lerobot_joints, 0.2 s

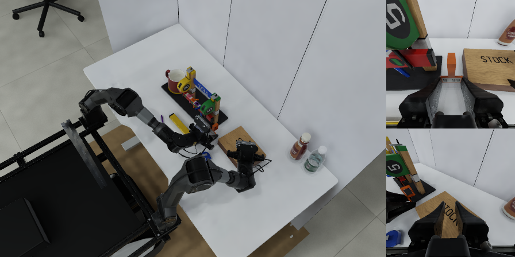R joints -19 107 -51 -85 -60 40, 416 -272 102, 67 66 -34, 71 -70 1, 22. L joints -70 137 -106 71 61 -107, 356 -126 50, 86 2 -51, 3 -100 1, 39. Camera -151 -672 1291, 31 42 -85, 81 -59 0
{"right_j1.pos": -19.2, "right_j2.pos": 107.0, "right_j3.pos": -50.6, "right_j4.pos": -84.8, "right_j5.pos": -60.0, "right_j6.pos": 40.5, "right_grip.pos": 22, "left_j1.pos": -69.5, "left_j2.pos": 137.1, "left_j3.pos": -105.8, "left_j4.pos": 70.5, "left_j5.pos": 61.5, "left_j6.pos": -107.0, "left_grip.pos": 39}

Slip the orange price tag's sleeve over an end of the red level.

{"right_j1.pos": -19.2, "right_j2.pos": 107.0, "right_j3.pos": -50.6, "right_j4.pos": -84.8, "right_j5.pos": -60.0, "right_j6.pos": 40.5, "right_grip.pos": 23, "left_j1.pos": -68.7, "left_j2.pos": 138.1, "left_j3.pos": -108.0, "left_j4.pos": 71.5, "left_j5.pos": 63.2, "left_j6.pos": -107.2, "left_grip.pos": 0}
